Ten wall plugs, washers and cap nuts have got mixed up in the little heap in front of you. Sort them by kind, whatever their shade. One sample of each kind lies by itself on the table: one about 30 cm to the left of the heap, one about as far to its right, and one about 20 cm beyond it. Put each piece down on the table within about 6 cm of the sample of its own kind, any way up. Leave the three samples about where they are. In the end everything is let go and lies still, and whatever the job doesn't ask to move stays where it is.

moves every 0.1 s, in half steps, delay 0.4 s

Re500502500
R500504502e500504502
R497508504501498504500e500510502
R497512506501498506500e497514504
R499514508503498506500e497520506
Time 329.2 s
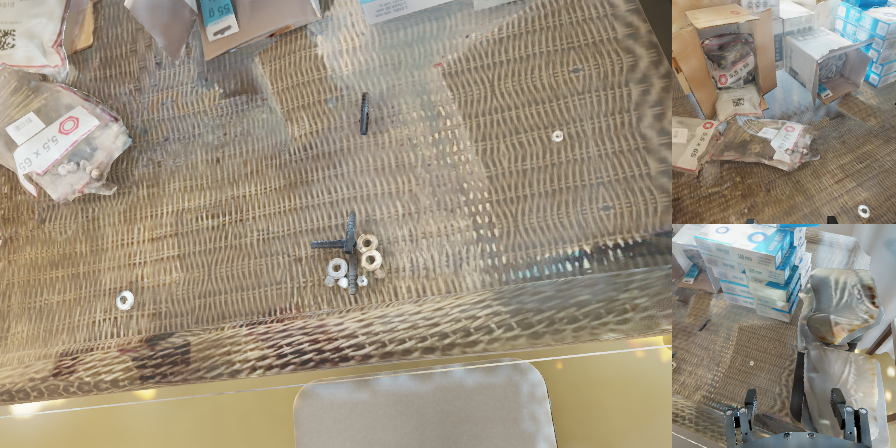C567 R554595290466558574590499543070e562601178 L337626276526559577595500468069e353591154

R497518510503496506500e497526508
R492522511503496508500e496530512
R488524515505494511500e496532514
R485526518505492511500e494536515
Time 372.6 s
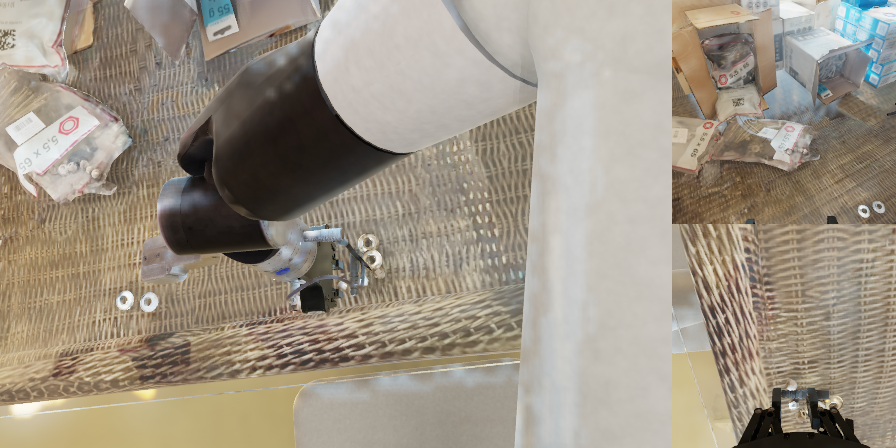C567 R451673282500600500499500600024e510556288 L337626276526559577595500468069e353591154

R500516498
R500512498
R498512498
R498508498500498500495
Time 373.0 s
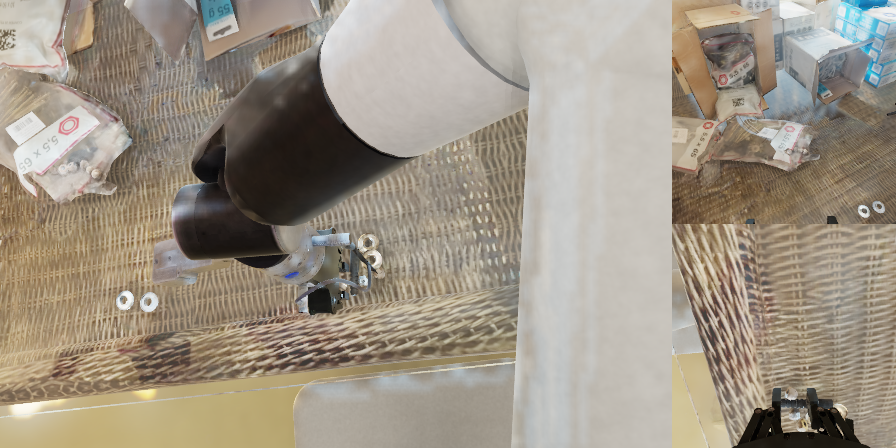C567 R451677282500600500499500600024e509558289 L337626276526559577595500468069e353591154

R498504498500498500495e506510503
R498500498500500502491e508508503
R498500498500500502491
R498500498500500500492
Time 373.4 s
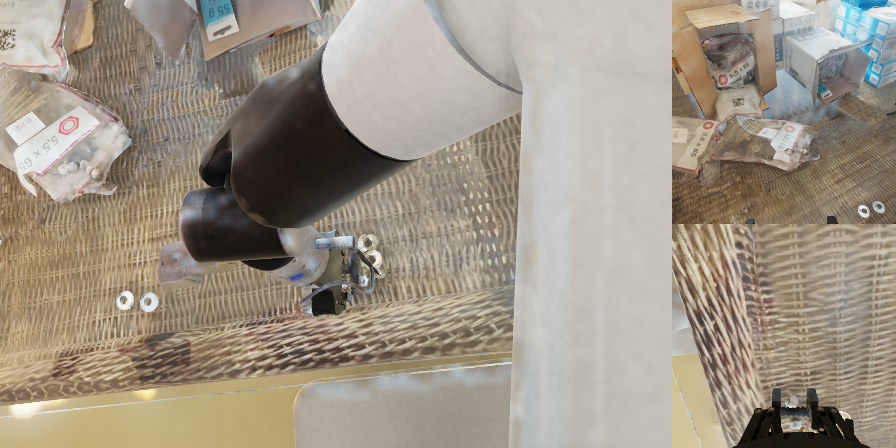C567 R451679282500600500499500600023e509560290 L337626276526559577595500468069e353591154

R498500498498500500494
R500500500500500500494
R500500500500500500495
R500500498500500500495
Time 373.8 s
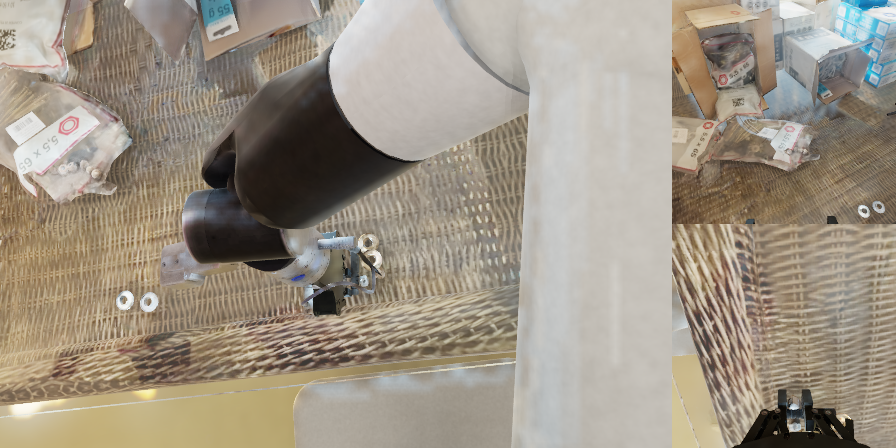C567 R451680282500600501499499600013e510561290 L337626276526559577595500468069e353591154

R500492498500500500506
R500484498
R500466502
R500452502
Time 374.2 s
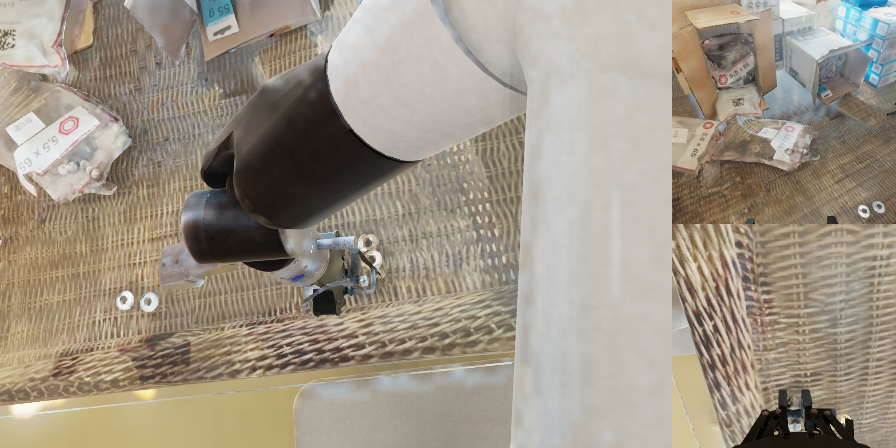C567 R451680282500600501499499600013e509561290 L337626276526559577595500468069e353591154

R497468504
R498488502
hold
hold
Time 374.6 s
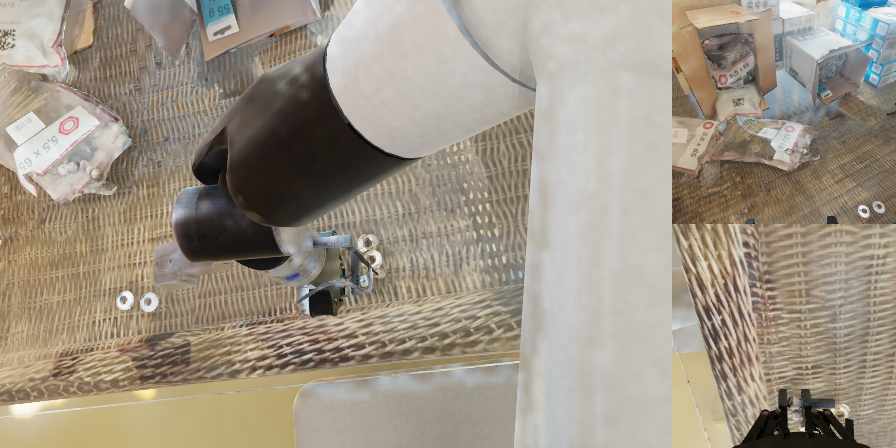C567 R451675282500600500499500600013e510559289 L337626276526559577595500468069e353591154

hold
hold
R503500506e506500499
R507500523499502504500e516500498
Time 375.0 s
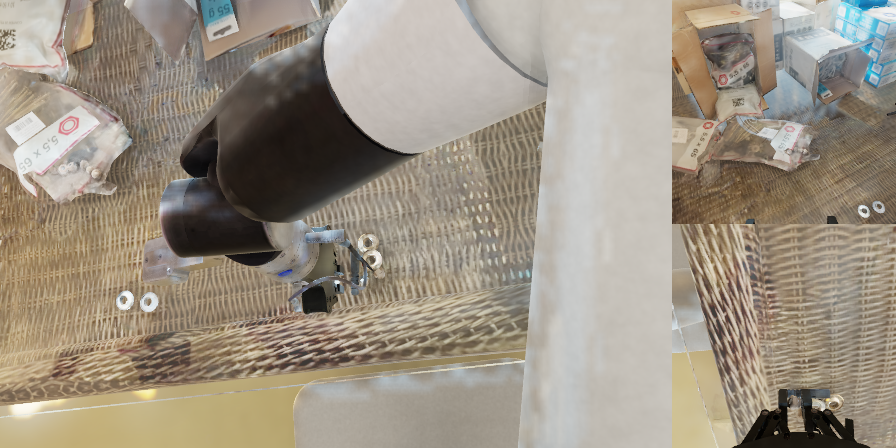C567 R451672282500600500499500600013e512556288 L337626276526559577595500468069e353591154

R516502547501506506500e531498496
R529502570503508506500e543498494
R543500582503510506500e554500491
R561500589503510506500e562500486
R577502589503508504500e569500483
R594502585504508503500e569502479
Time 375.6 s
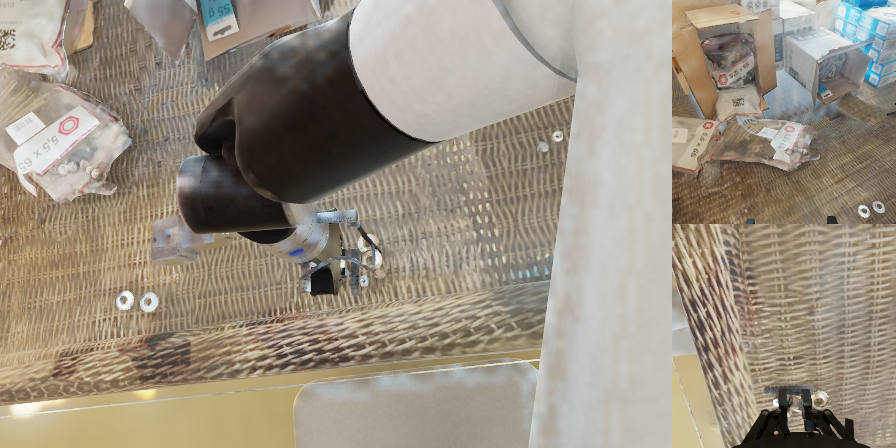C567 R453673288497600501500499600013e516556287 L337626276526559577595500468069e353591154

R607504575500508500500e570504475
R619506562499506496500e566506473
R621508546497504494500e562508472
R615508532497504494500e554508473
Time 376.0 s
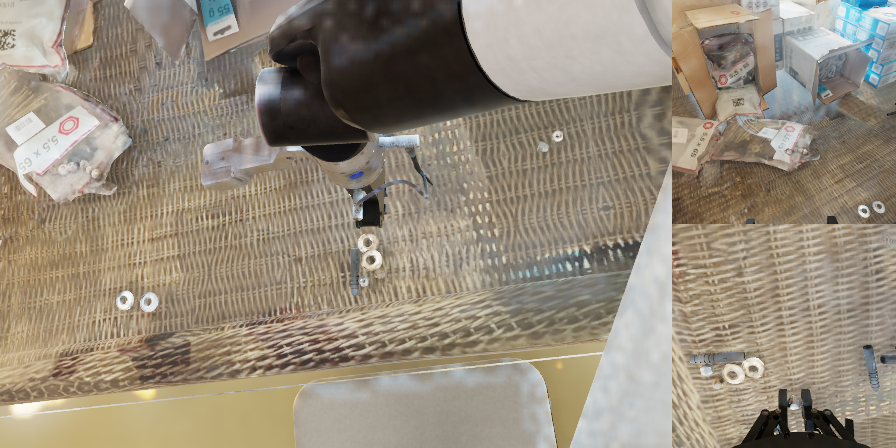C567 R466673306493600504504496600013e528556285 L337626276526559577595500468069e353591154

R600508519495504493500e544506476
R578506508495504495500e533506482
R548504504e520504489
R520502501e509502495
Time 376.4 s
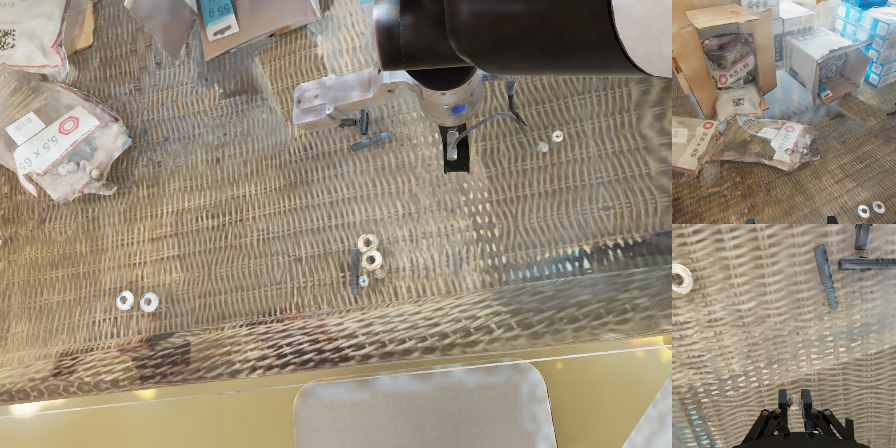C567 R489674317497600503505497600013e540558280 L337626276526559577595500468069e353591154

R506500501
hold
hold
hold
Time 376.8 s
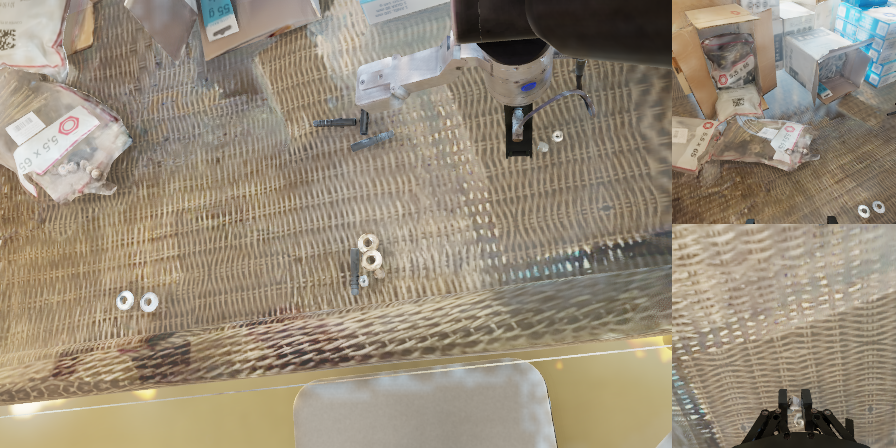C567 R502675319499600500507500600013e547559276 L337626276526559577595500468069e353591154

R502510500
R502518500
R500522498
R500520500e518538502
R500514500e524544499
R497510494498502500514
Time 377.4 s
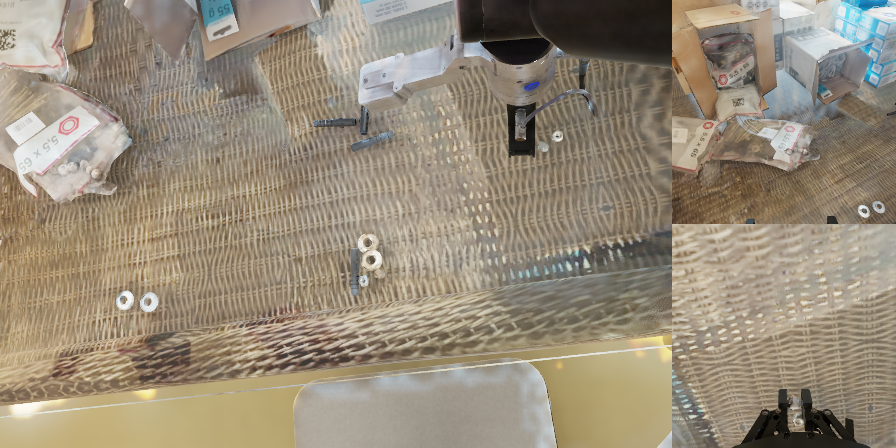C567 R503676319499600500508500600013e547559276 L337626276526559577595500468069e353591154

R499504496498500500507
hold
hold
hold
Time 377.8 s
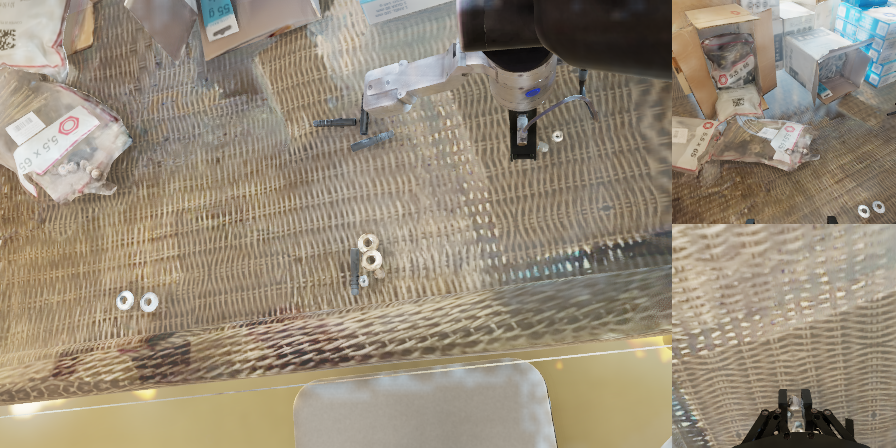C567 R503679319500600501507499600014e549564277 L337626276526559577595500468069e353591154

hold
hold
R500488500
R500474500
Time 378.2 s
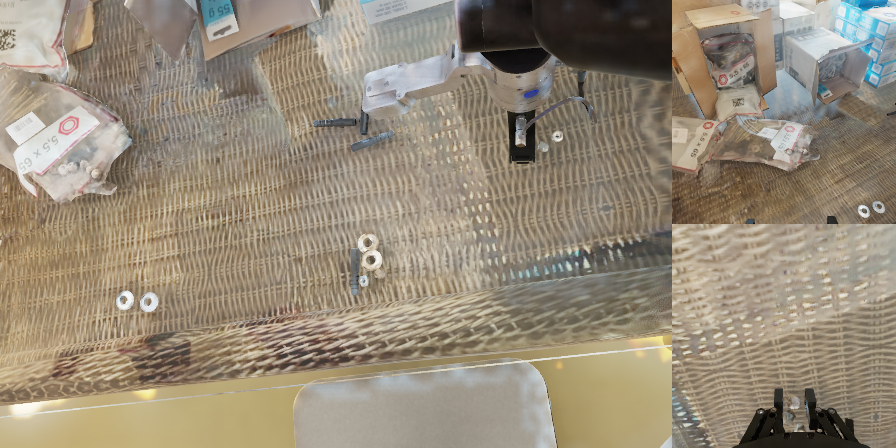C567 R503679319500600500507500600020e550565277 L337626276526559577595500468069e353591154

R500464502502500500515e522504485
R500462502502500500515e527510481
R494480497500502502510
R496494499
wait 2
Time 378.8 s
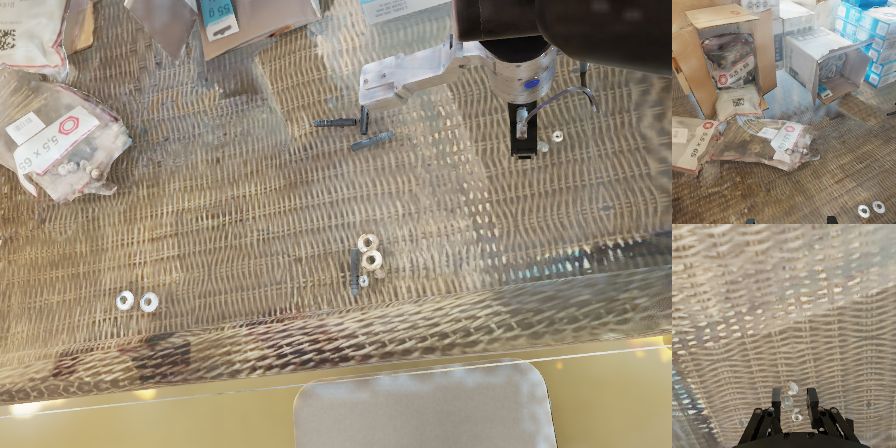C567 R503674319501600500507500600028e551564275 L337626276526559577595500468069e353591154

R490498501500494500500e496498503
R467496504504478503500e485494510
R437494506509456505500e471488518
R411492498510438503500e456482526
R393492486510422503500e441480532
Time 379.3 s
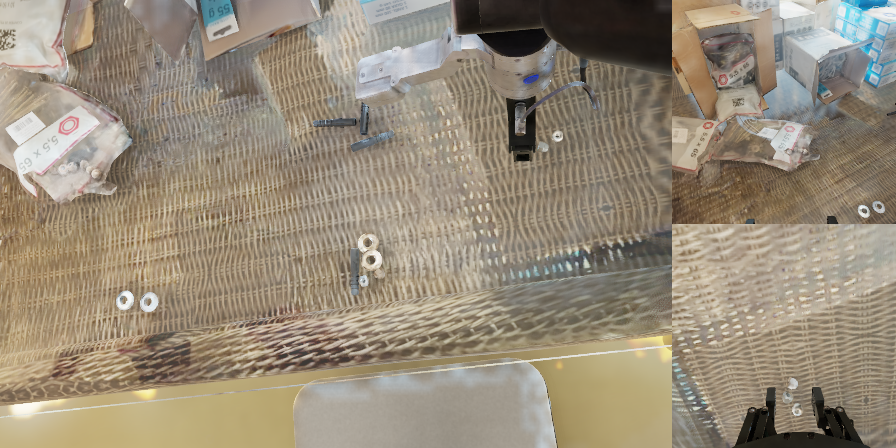C567 R503672319500600500507500600034e552565274 L337626276526559577595500468069e353591154

R381492468508410503500e433478533
R386496446504406499500e427478533
R398500432501404494500e422478528
R418504422499406492500e424480524
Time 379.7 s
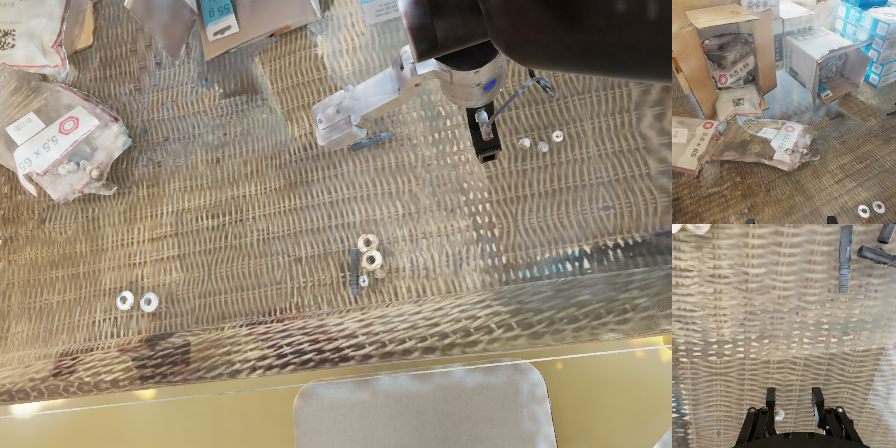C567 R489671319496600506471493596034e546563278 L337626276526559577595500468069e353591154

R440504423497414490500e431482517
R461506430497426490500e440486512
R477506448497444492500e453488508
R490502468499468494500e471494504
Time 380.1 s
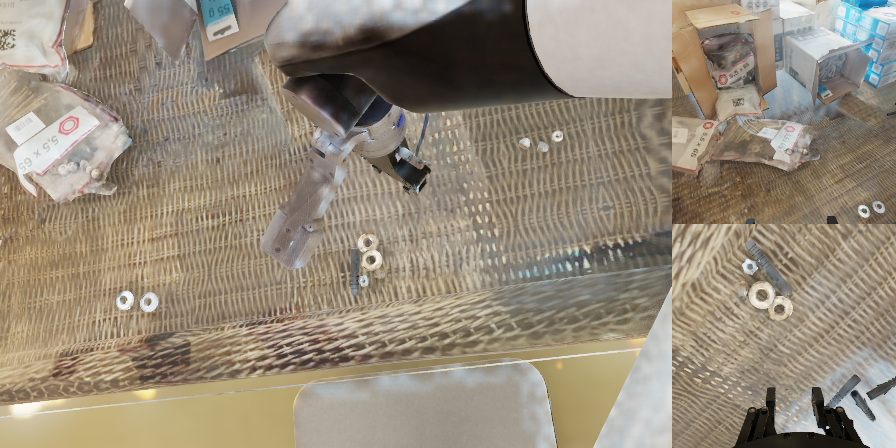C567 R466671308493600504417492555034e532559284 L337626276526559577595500468069e353591154

R497500490501488496500e488498500
R499500496
hold
hold
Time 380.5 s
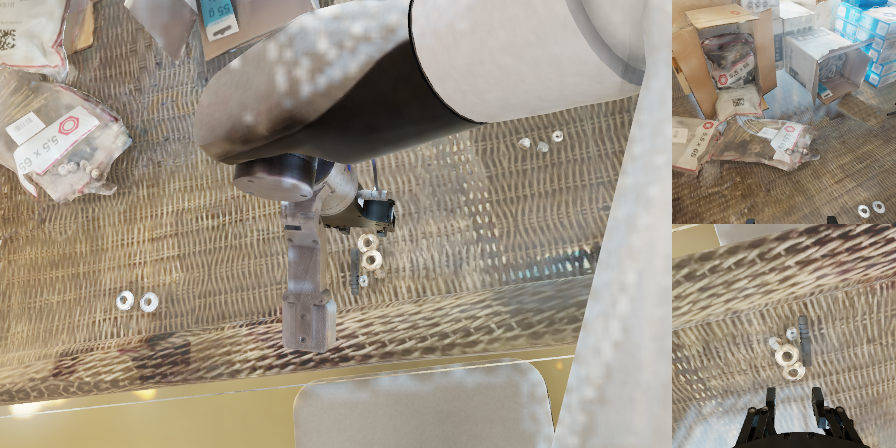C567 R459672296499600500401499511034e521556287 L337626276526559577595500468069e353591154

hold
R498512500
R498524500
R500524498
R502522498e513536510
R500524500e517542510
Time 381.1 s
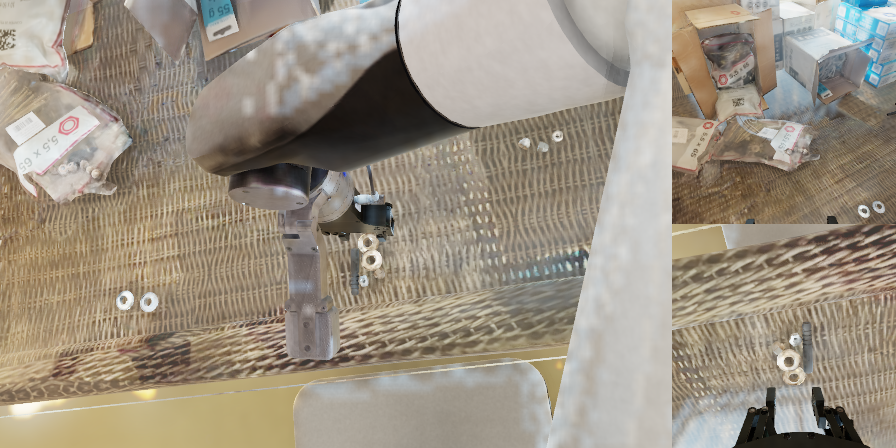C567 R459673295500600500400500507034e520556287 L337626276526559577595500468069e353591154

R499520496
R500514498
R500510502
R500506500500500500495e510516503
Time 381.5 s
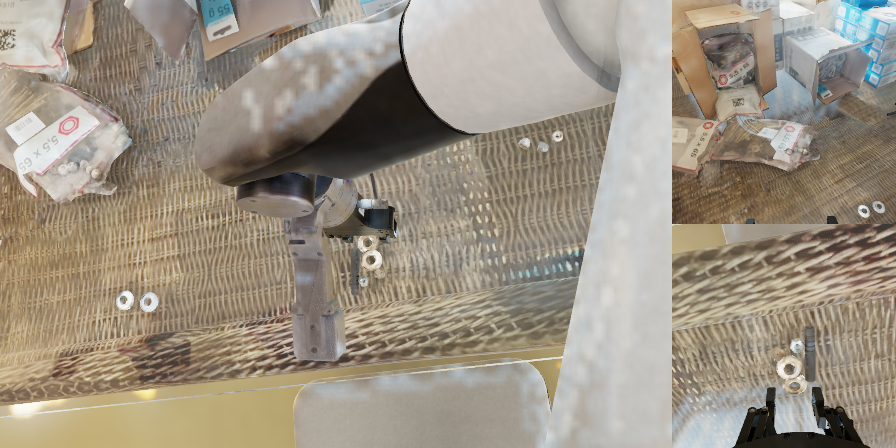C567 R459677295500600501400500507034e519560289 L337626276526559577595500468069e353591154

R500504500500500500495e510514501
R500504500498502502491
R500502500500500502491
R500502498500500500491
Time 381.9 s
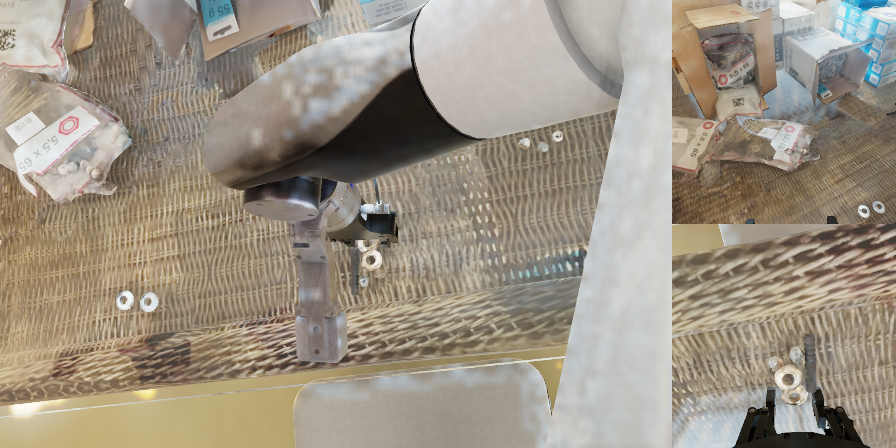C567 R458680295500600500400500507034e520564290 L337626276526559577595500468069e353591154

R500502498500500500491
R500502498500500500491
R500502498500500500495
R500502498500500500495
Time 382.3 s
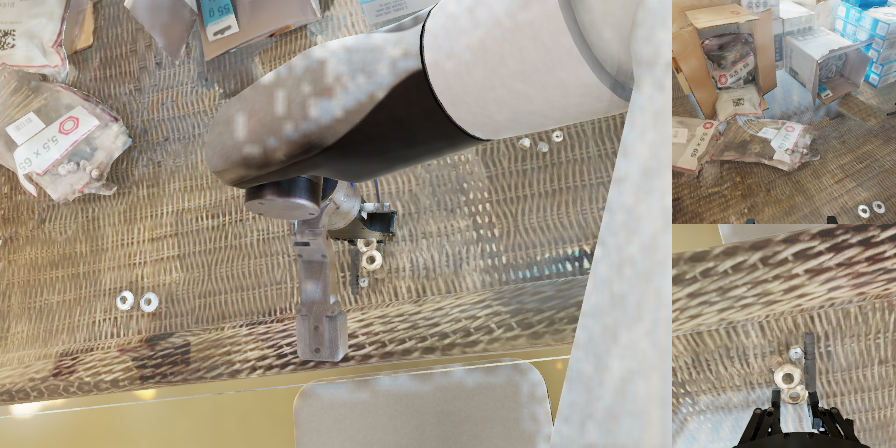C567 R458680295500600500400500507024e521566290 L337626276526559577595500468069e353591154

R499496506498500500495
R498492512498500500506
R498486514
R499480510
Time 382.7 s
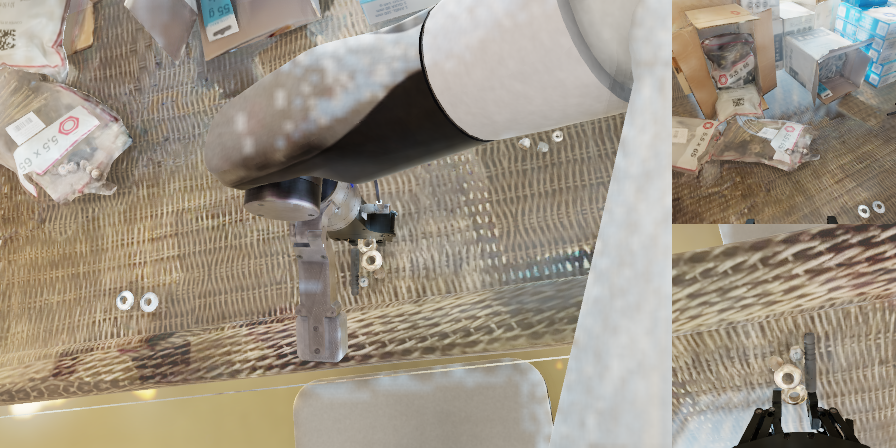C567 R458680295500600500400500507023e521565290 L337626276526559577595500468069e353591154

R499466508e519494494
R499456506e521488491
R497470504
R497488504
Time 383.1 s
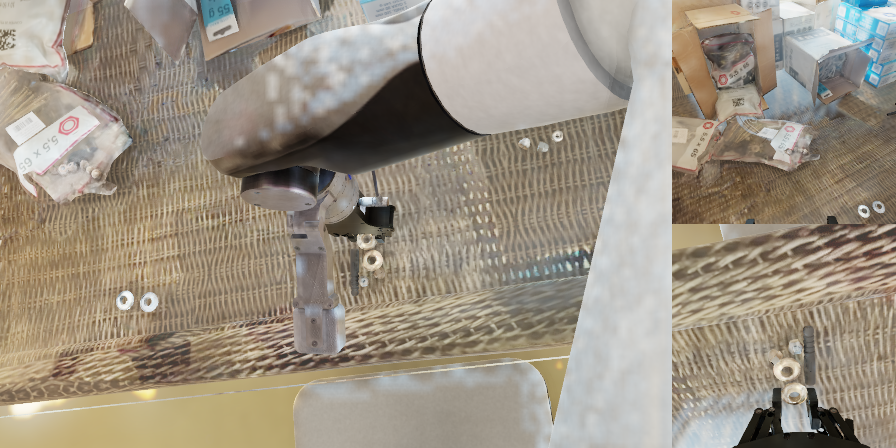C567 R458678296500600499400500507023e522565289 L337626276526559577595500468069e353591154

hold
hold
R469502506503502504500e485510506
R387510513508510515500e445540521
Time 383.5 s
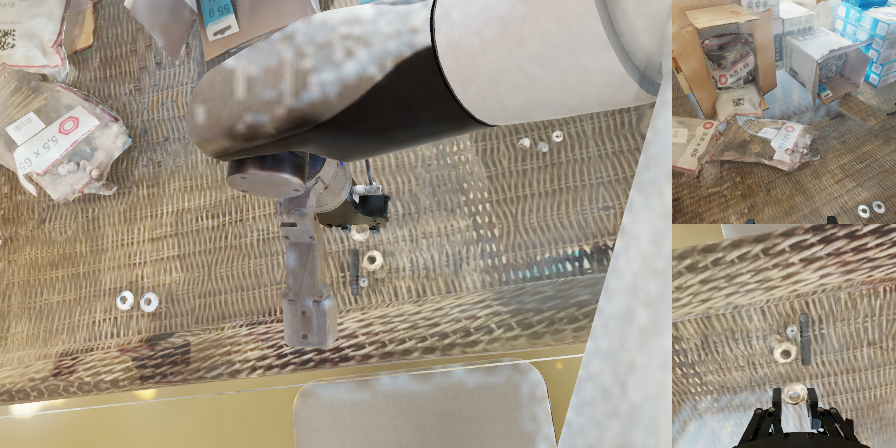C567 R458673297500600499400500508023e523564289 L337626276526559577595500468069e353591154

R288516504510518532500e397580531
R221512471502528545500e366612522
R214498433492534547500e360624503
R261486418483534540500e377612484
R348486433482524526500e420574481
